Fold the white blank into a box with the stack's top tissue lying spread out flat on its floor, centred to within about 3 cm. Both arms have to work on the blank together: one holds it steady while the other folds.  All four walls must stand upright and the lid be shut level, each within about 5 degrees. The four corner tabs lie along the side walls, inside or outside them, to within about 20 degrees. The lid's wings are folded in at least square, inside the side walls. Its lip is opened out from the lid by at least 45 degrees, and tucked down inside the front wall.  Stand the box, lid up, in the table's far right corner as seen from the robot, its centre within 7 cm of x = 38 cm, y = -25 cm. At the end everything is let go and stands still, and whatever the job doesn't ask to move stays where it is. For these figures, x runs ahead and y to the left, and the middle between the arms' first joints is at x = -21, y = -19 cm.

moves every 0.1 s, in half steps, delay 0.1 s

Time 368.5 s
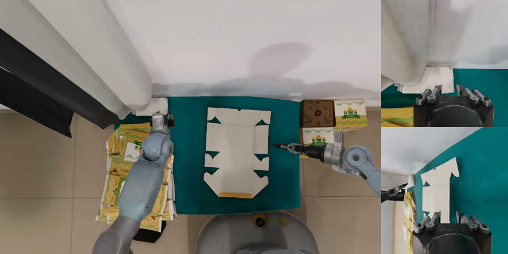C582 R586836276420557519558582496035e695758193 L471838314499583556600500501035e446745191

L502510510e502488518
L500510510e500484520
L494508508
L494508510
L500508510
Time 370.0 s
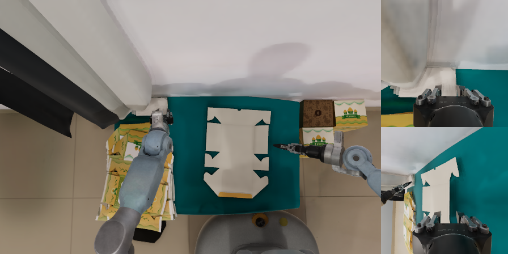C582 R586836276420557519558582496035e695758193 L471844317499582557600500501035e447742197

L500500500
hold
hold
L500502498500500500466
L500502498500500500466
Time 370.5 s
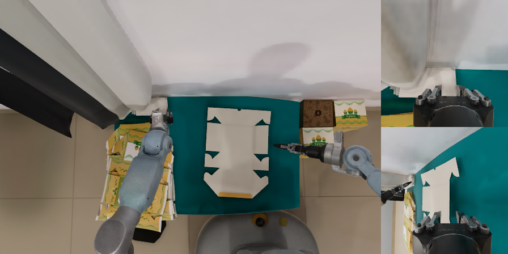C582 R586836276420557519558582496035e695758193 L471844318499582557600500501025e447741198

L500504498500500500476
L500502498500500500492
L500502500500500500492
L500502500500500500492
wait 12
R482514506500500498495 L502496500
R466528513500500498495 L504492500
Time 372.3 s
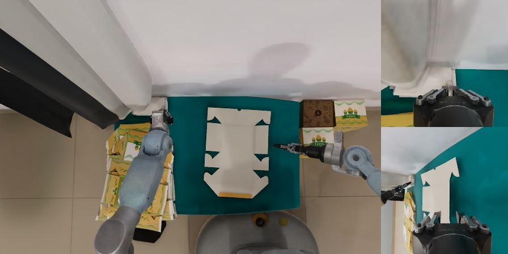C582 R586836276421558519558581496035e694758193 L471844317499582557600500501009e447741198

R452534513 L514484498
R456536513e473508543 L522474495
R470524509e485492540 L530456495
R484514502 L534442497
R494506502500500500469 L534428497494500498492e492466508
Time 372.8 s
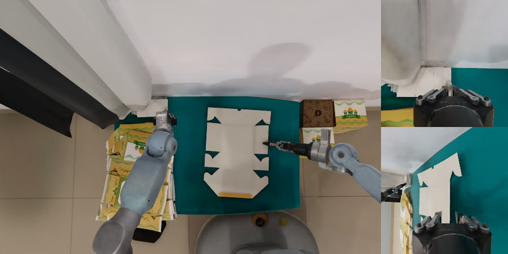C582 R577843279421558519558581496031e689760200 L475840315499583556600501501009e447739197

R494502500500500500469 L534422495484500498492e497462522
R498500500500500500479e504478520 L516440506490502500492
Re507474526 L510442506490502500492
L508434494482500500492
L508432510490500500492e499420538
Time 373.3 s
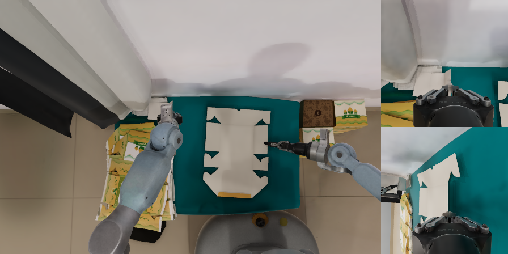C582 R577843279421558519558581496002e689757204 L482826311501591542600499502009e446729202

L508436504490502504492
Re502478520 L520440486480500502492
Re505474524 L516446500490502502492e521394546
R518500490 L516452504500504500492
R532500479500504500499 L538464479498504494492
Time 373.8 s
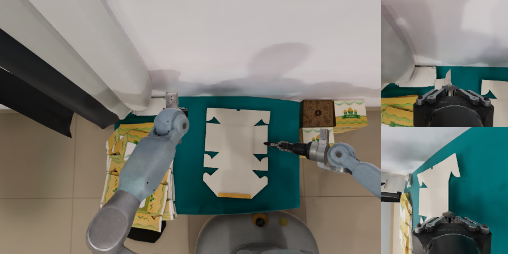C582 R577843279421558519558581496002e690755205 L486814310500594533600499501009e448709211

R528502481 L542466485500504492492
R525500475498504502499 L550474487502504492492
R533496469500504502499 L560482479502504492492e502474502
R545502465500506500499 L571480476502506492492e506470506
R541500465498506500499e531466477 L567482476500508494492
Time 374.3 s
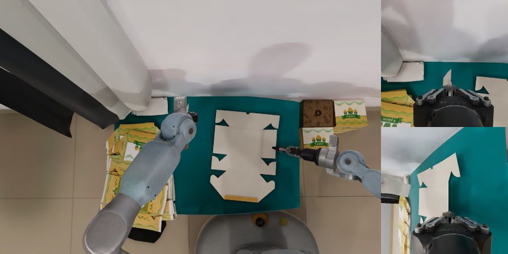C582 R587843273422558523558581493002e697751198 L500809304508594533600492497009e448705210

R541500463498506500499e529466477 L569486474500506492492
R541498465500506500499 L571490476500506492492
R533498469 L573490476500506492492
R525502471498504502499 L575490476500506490492
R523500477 L571492474500506490492e510486512
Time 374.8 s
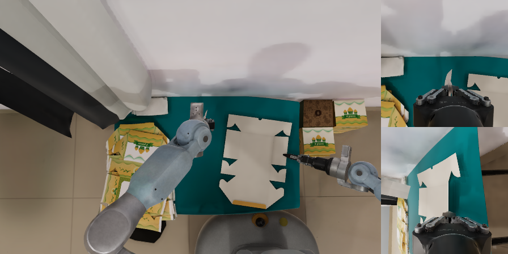C582 R597843267423558526558581491002e702745192 L516808298516594531599486493009e450703213

R514502484 L571496474500506492492e512486516
R504500492 L571496472500506492492
R496500496 L571496472500506492492
R496500496500502502529 L571500472500506492492
R498500496500502502529 L573500474500506492492
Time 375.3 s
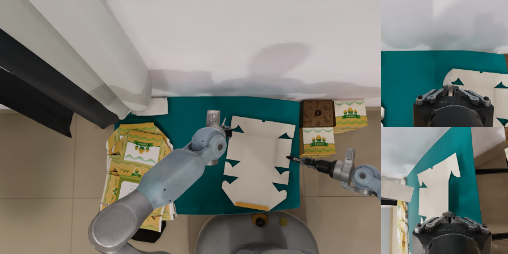C582 R599843265423558527558581490006e704743190 L534808292524592530597479489009e452702216

R498500494498500502523 L571502472500504492492
R508492498500500500508 L567502474500506490492
R516488498 L559502477500508490492
R516490496 L544502485500504492492
R516486492 L530498491
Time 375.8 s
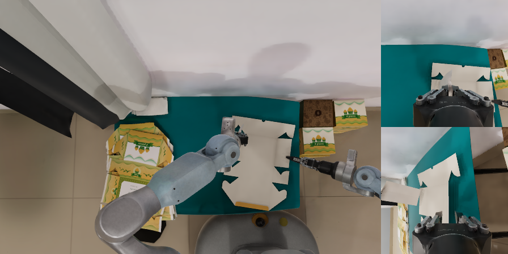C582 R601842264423558527558581490029e705741189 L548810286531591528595472485009e455704220

R520482490 L520498494
R520482492 L516496498
R514486494 L512496498
R510488496 L510496498
R510490498 L510496498
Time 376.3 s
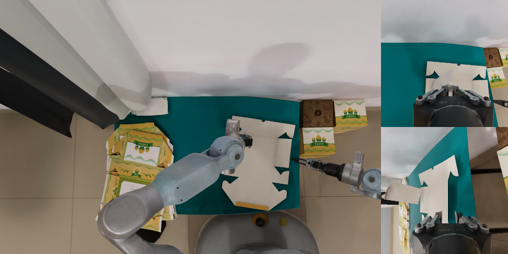C582 R605839262423558527558581490029e707738186 L551811285532591528595471485009e456704222

R508488500 L510496498
R508488500 L510494500
R508488500 L508496500
R508492498 L508496500
R504494500 L506496500
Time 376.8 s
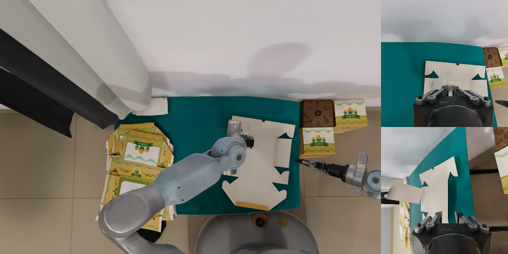C582 R608837261423558526558581490029e708735185 L552811284532591528595471485009e457704222

R500496502e500492506 L506494500
R498496502e500492508 L504494502
L504494502
L502496502
hold
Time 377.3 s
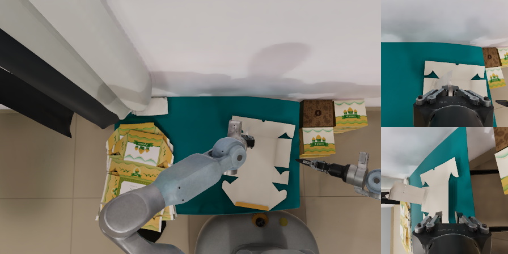C582 R608836261423558527558581490029e708734185 L552810284532591528595471485009e457705222

hold
hold
hold
hold
hold
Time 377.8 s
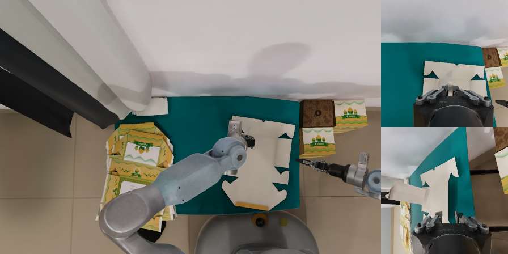C582 R608836261423558527558581490029e708734186 L552810284532590528594471485009e457705222

hold
hold
hold
hold
hold
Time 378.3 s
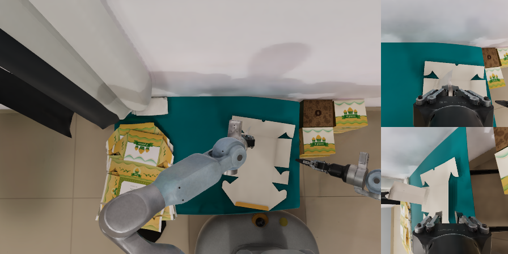C582 R608836261423558527558581490029e708734186 L552810284532590528594471485009e457704222

hold
hold
hold
hold
hold
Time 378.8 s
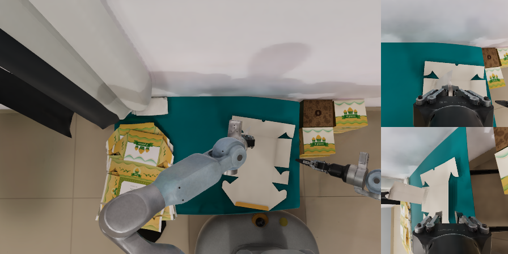C582 R608836261423558527558581490029e708734186 L552810284532590528594471485009e457704222

hold
hold
hold
hold
hold
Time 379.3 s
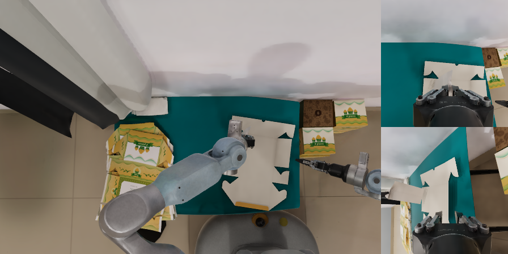C582 R608836261423558527558581490029e708734186 L552810284532590528594471485009e457704222

hold
hold
hold
hold
hold
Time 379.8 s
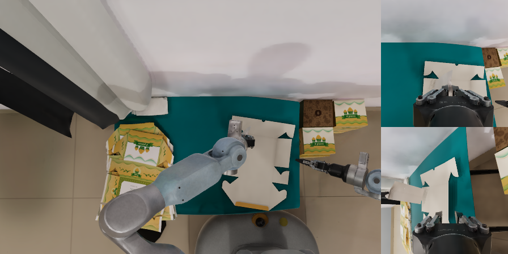C582 R608836261423558527558581490029e708734186 L552810284532590528594471485009e457704222

hold
hold
hold
hold
hold
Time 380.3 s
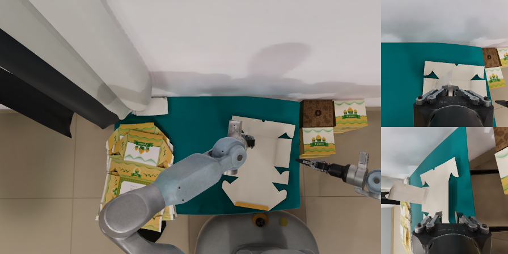C582 R608836261423558527558581490029e708734186 L552810284532590528594471485009e457704222

hold
hold
hold
hold
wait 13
R502498488506492496515 L504516500
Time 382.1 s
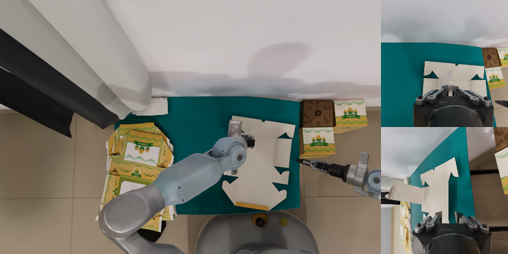C582 R608836261423558527558581490029e708734185 L552810284532590528594471485009e457705223

R505496476512482492515 L506530500
R505496472514478490511 L528538487504496500492
R505494474512478488500 L547536475510494500492
R503494474512480490500 L561536455514498498492
R503494476514480490500 L559538449514498498492e518554516
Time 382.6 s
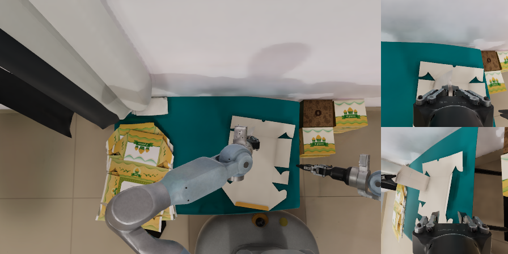C582 R609836256424562521564576508043e709731184 L559816284532588535595471486009e460709226

R502498480508486494500 L539532457508498498492e512546510
R500494484508488496500 L543532461508498496492
R504496480510484492500 L543538467514496498492
R504496482508486492500 L541544453510498498492
R502494482508486494500 L537550457508498500492
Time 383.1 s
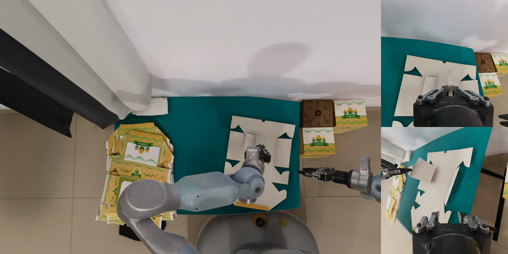C582 R610834251427566516568569524043e710728183 L571824275533581548594470485009e467721231

R503496478510482492500 L537554465508498500492
R504498480508486494500 L533550467504500500492e532558509
R502496480510484494500 L523556473e526558503
R503496476512482490500 L528558481
R502494484508488494500 L522544486
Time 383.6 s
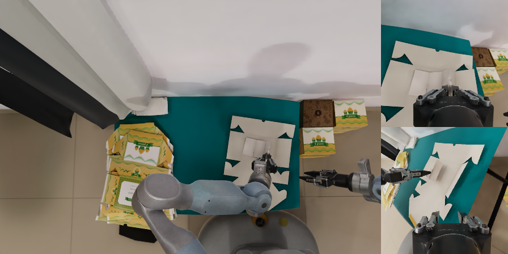C582 R612834246429569512568563539043e711726182 L578834269533579552594471485009e474732234

R502496482508488494500 L514538490
R506498480510484492500 L514538494
R502496482508486494500 L514536492
R502496484508486494500 L512528494e514530496
R504498482508486494500 L512524496e512528496
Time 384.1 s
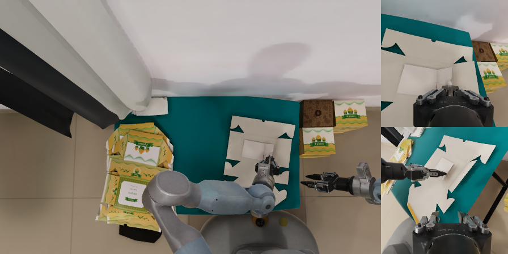C582 R613833242432573509566555552044e712724180 L583843267533579552595471485009e480739235

R502496484506488494500 L514520494
R502498488506492496500 L512514498
R502498490506492496500 L508510498
R504498488506492494500 L508508500
R500496486506490496500 L510508498
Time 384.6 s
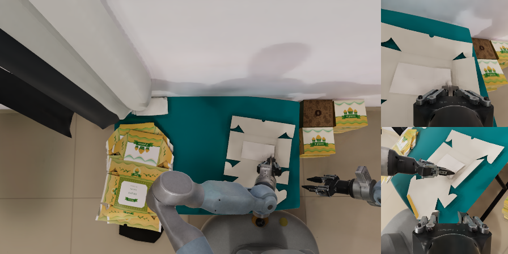C582 R613832239435576507563549561044e712722179 L585846267532579551595471485009e482742235

R502498486506490496500 L510508498
R502500490504492496500 L508506498
R500498494e500490506 L504504500
Re500492506
hold
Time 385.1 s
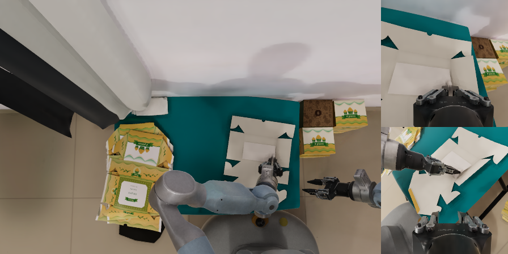C582 R614832236437577506560545566044e713721178 L586847266532579551595471485009e483744235

hold
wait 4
L500500500500500500514
L498498500500500500511
L498498500500500500509
hold
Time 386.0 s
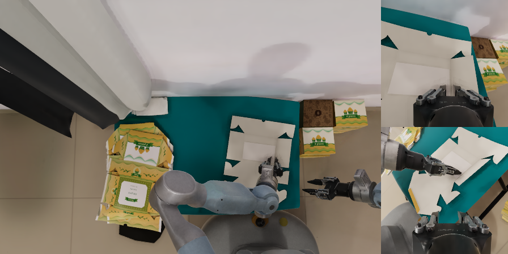C582 R614832236437577506560545566044e713720179 L587848266532579551595471485018e483743235

L490480502
L484460502
L466454509502516500522
L450458511502532500522
R486500494504492496500 L428464518504536504516e409432458
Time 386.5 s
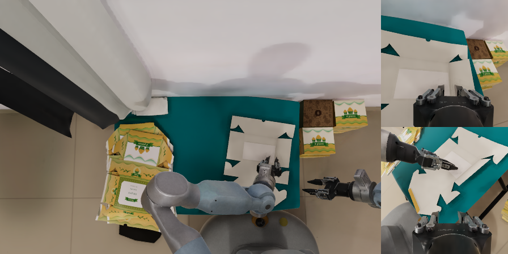C582 R614832236437577506560545566044e713721179 L581840267538579548592471474036e475735232

R470502489510486492500 L434462516504538504505e417436452
R456496485512482494500 L434466508502538502500
R456496479510482494500 L432466506504538502500
R460498481510482492500 L426476492504536504500
R456498479510482494500 L426480484502536504500
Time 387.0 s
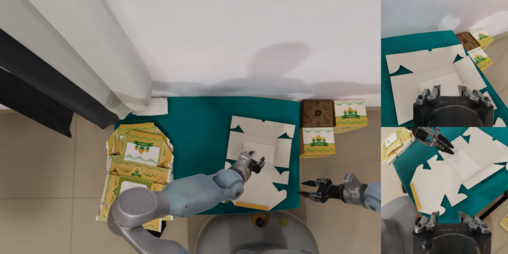C582 R606832234442582505554533578044e711723183 L566831268552578534577474442040e456720220

R458498481510482494500 L429488472502538504500
R458500479510482492500 L431492472504536504500e457478441
R458500483510482492500 L433498460502536504500e463486443
R456502481510482494500e485512544 L437500459502536502500
R458504487510482494500e481512548 L445502453502536502500
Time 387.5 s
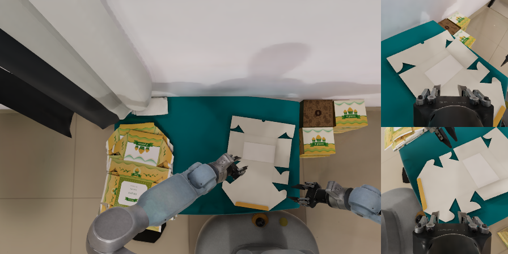C582 R596832230448585505543522588044e708728190 L551829258560578516552477417040e447713208

R460506487510482492500 L447504449502536504500
R460508491510482492500 L459506441502536502500
R458510489510482492500 L469508439502536502500e487500476
R460514493510482492500 L484514432502536502500e494506488
R460516495510482492500e464506567 L500514430502536502500
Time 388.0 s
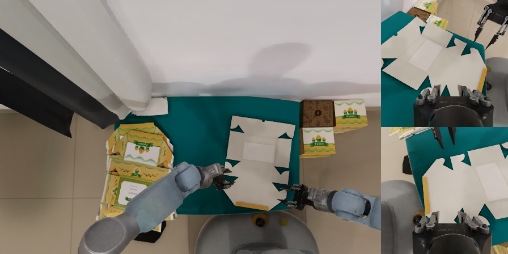C582 R586835228454588505530510595044e702733202 L542831244560580498521481404040e444710204

R464518501510482492500e460498573 L516516428500538502500
R468522505510482492500 L526516427500540502500
R470526507510486492500 L532518433502540502500
R470526505508490494500 L532522431500540502500e523522537
R484516502502494496500 L521514456500524500500e512520520
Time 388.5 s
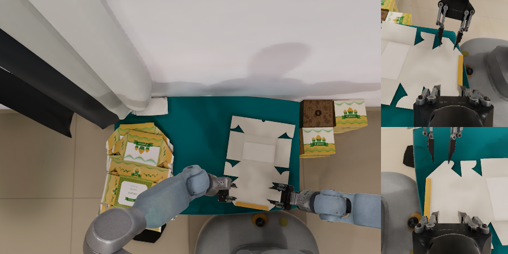C582 R577839229458590507517500599044e693735216 L548835227554581479487483402040e448712210

R488518504e473486539 L521514468500516500500
R486520506e469486541 L519520466500516502500
R486520504 L521522460498518502500
R496514504 L509514472498510500500
R498514502e481482526 L508516486e504516504
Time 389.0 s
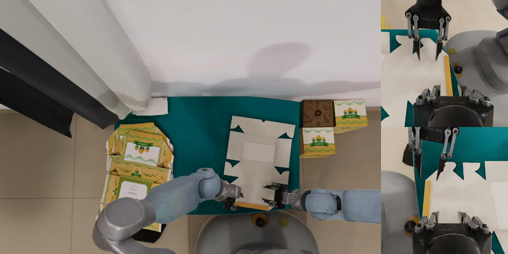C582 R574843230459591507516500599044e687734224 L553839220551581472474484405040e452715216

R498516500e477476533 L506522490
R502516504 L506522494
R502514502 L506518494
R500512500e479480524 L504514496
R498510500e475472531 L504512496
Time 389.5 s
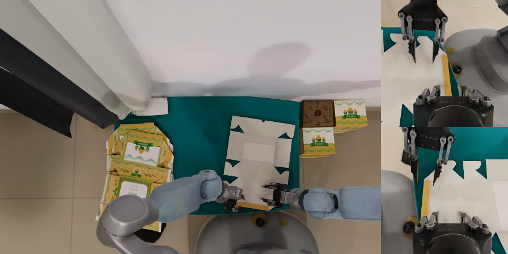C582 R573845229458591506517501599044e683731228 L554843218551581472475483405040e454719218

R504510506 L504512498
R504510504 L506512496
R502510500e478482520 L506512496
R500506500e480482520 L502506496
R504504504
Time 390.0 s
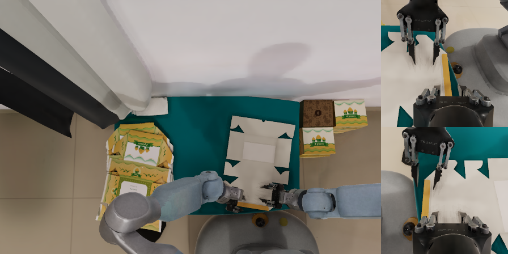C582 R572847230459591506516501599044e679728233 L555846218551581472474483405040e455720219

R504504504
R502504502
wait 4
R500504500
R500506500
R500508500
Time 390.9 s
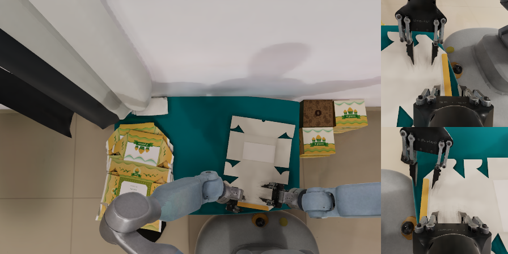C582 R573848230459591507516500599044e677727234 L555846218551581472474483405040e455720219

R500510498e480486518
R500510498e475482523
R502510502
R502510502
R500508500
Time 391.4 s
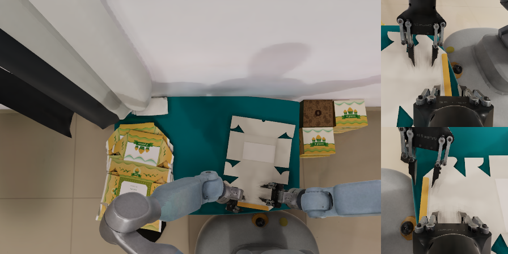C582 R573850230459591506516500599044e675725236 L555846218551581472474483405040e455720219

R500500500
hold
R500498500
R502498500
R502496498
R502496498
L500504500
L500508500
L500510500
L502510500
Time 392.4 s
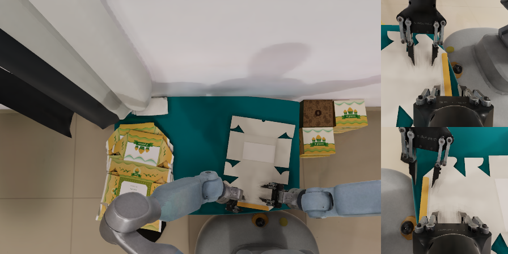C582 R573849230459591506516500599044e675725236 L555846218551581472475483405040e455721219

L502510500
L500512500
L500512502
L500512502
L502510500
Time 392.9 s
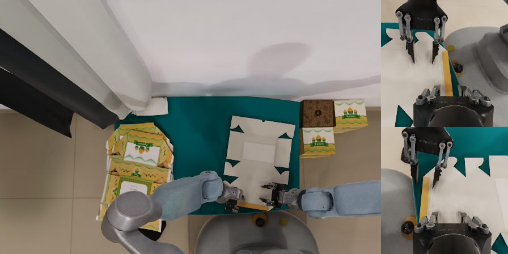C582 R573849230459591506516500599044e675725236 L555849218551581472475483405040e456722220

L502510500
L500500500
hold
hold
hold
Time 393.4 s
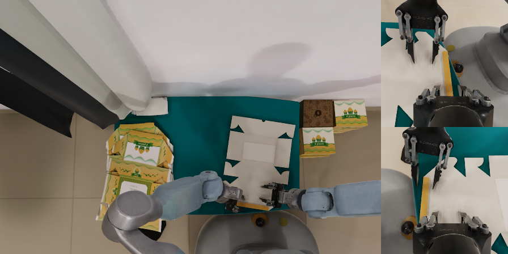C582 R573849230459591506516500599044e675725236 L555849218551581472474483405040e456722220

hold
R500504500 L498502498
R500506500 L496504494
R500506500 L496504490
R500504500e484488512 L496504484
Re482484514 L493504478
L493504476
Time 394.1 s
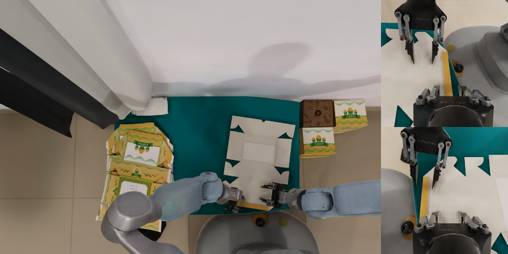C582 R573850230459591507516500599044e674724237 L555849217551581473474484405040e455722219

L494502480
L496498484
L496494490
Re484486512 L498490492
Re482484512 L498490490
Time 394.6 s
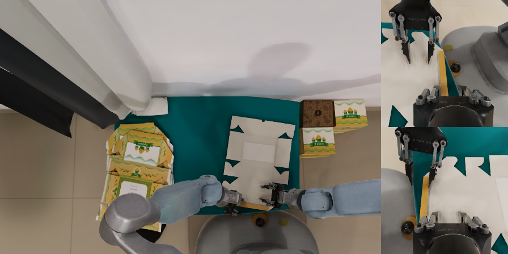C582 R573850230459591506517501599044e673723238 L554848215551581473475484405041e454722218

L498490488
L498490488
L500490492
L500492496
L500494496
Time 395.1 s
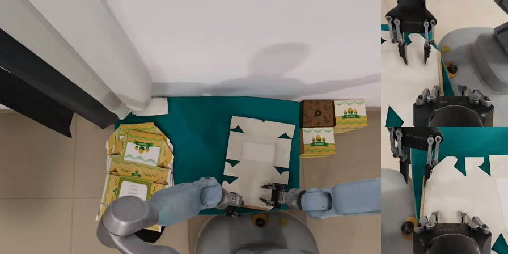C582 R573850230459591506516500599044e671721239 L554846212551581472474483405041e453720217

L500494498
Re488490508 L500492500
Re488488508 L500492506e494500490
L500492510
L504490512
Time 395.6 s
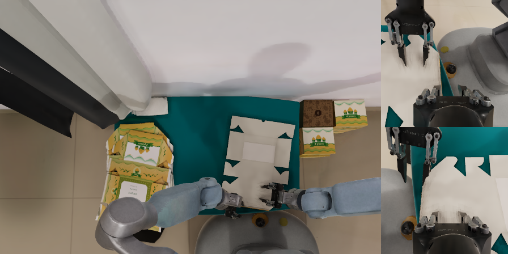C582 R573850230459591506516500599044e670721240 L554844212551581472474483405041e452720216

L502494510
L502496508
L502498506
L502498504
L502498504
L502498504
L502498504
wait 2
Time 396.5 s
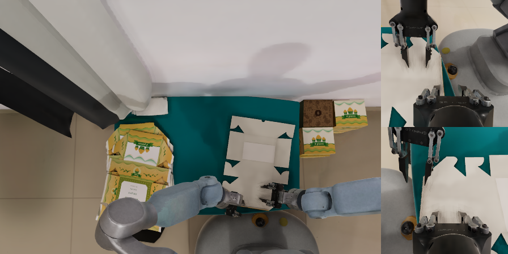C582 R573850230459591506516500599044e670720240 L554843213551581472474483405041e452720216

hold
hold
R502476520500500498460 L500504504492496502486
R503452536502500496460 L502508508482494506486
R497450538504500498466 L502510510484494504489
R495468544502500498485 L502510510486494504500
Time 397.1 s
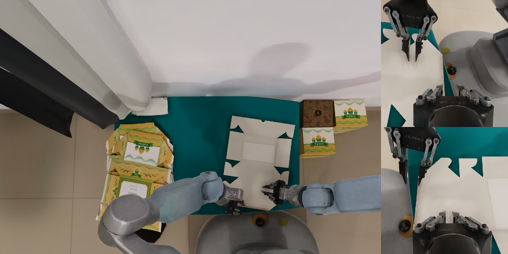C582 R574844235461592507517499599000e670715241 L554844215550580467478474406028e455721218

R501482560502500496500 L502510506482494504500
R500486576 L504510508482496504500
R500490576504500498500 L500512510482494506500
R500494578504500496500e474472515 L500512508482492506500
R500492578e470472515 L502512508484494504500e516524512
